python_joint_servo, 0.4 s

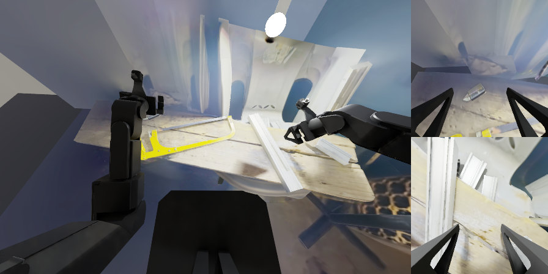R joints -38 69 66 -113 -68 -21 56, 475 -329 58, 29 9 -95, 38 -92 3, 78. L joints 12 -10 1 109 2 -3 -64, 598 265 124, 83 9 -55, 0 -99 -16, 99. Torso joints 195. Base. Camera 217 24 484, 50 2 -87, 0 -100 -2
right.servo_j([-0.666, 1.199, 1.143, -1.967, -1.195, -0.363, 0.980])
right.gripper.move(0.078)
left.servo_j([0.203, -0.180, 0.019, 1.897, 0.033, -0.044, -1.124])
left.gripper.move(0.099)
torso.move(0.195)
base.move(0.000, 0.000, 0.000)

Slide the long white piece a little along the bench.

right.servo_j([-0.688, 0.944, 1.133, -2.023, -1.068, -0.699, 1.141])
right.gripper.move(0.083)
base.move(0.000, 0.000, 0.001)
